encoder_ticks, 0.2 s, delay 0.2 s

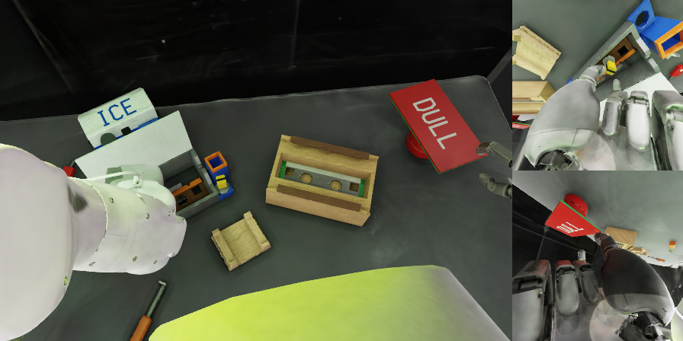R joints -23 -73 90 89 -123 -41 17, 428 -414 137, 64 22 -74, -73 -14 -67, 37, tips -49 -71 200, -47 -117 200, -25 -78 96, -5 -80 91, 14 -87 81. L joints 125 1 -83 103 -21 -31 -32, 470 193 81, 2 19 -98, 92 37 9, 30, tips -47 75 196, -46 113 196, -26 76 99, -5 79 94, 13 84 83. Camera 167 43 784, 44 -7 -90, -16 -99 0
1786,1220,3074,3065,645,1580,2238,37,-49,-71,200,-47,-117,200,-25,-78,96,-5,-80,91,14,-87,81,3474,2056,1109,3219,1810,1698,1687,30,-47,75,196,-46,113,196,-26,76,99,-5,79,94,13,84,83

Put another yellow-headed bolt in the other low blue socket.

1786,1220,3074,3065,645,1580,2238,38,-49,-72,200,-46,-116,199,-25,-78,96,-5,-80,91,14,-87,81,3457,2056,1105,3209,1807,1689,1688,33,-47,76,196,-46,113,196,-26,76,99,-5,79,94,13,84,83
